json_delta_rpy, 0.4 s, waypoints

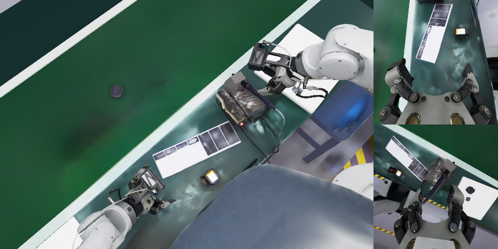R 335 -419 253, 43 24 -87, 46 -89 -1, 63. L 348 -19 89, 9 -81 -57, -99 0 -15, 121. Camera 189 18 1017, 25 -23 -94, -68 -73 0

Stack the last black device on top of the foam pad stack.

{"right": {"position": {"x": -12.8, "y": 51.5, "z": -4.2}, "rotation": {"roll": -0.2, "pitch": -0.3, "yaw": 11.4}, "grip": 0.53}, "left": {"position": {"x": -3.7, "y": -9.1, "z": -5.9}, "rotation": {"roll": 0.0, "pitch": 0.3, "yaw": -1.2}}}
